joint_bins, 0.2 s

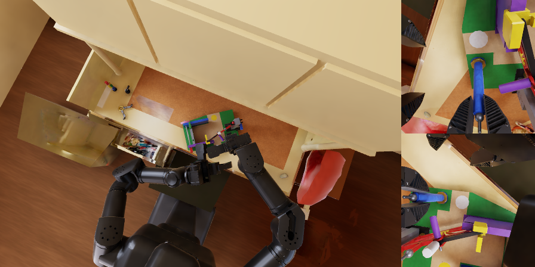R joints -97 -26 98 -83 -4 14 84, 521 -69 131, 0 0 -100, 74 67 0, 16. L joints -39 25 -57 -119 129 -9 73, 423 -90 89, 36 -54 -76, 37 -66 65, 70. Camera 413 46 1126, 11 4 -99, 38 -93 0

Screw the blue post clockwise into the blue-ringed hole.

128 129 127 120 124 164 127 0 128 128 128 128 128 128 128 190
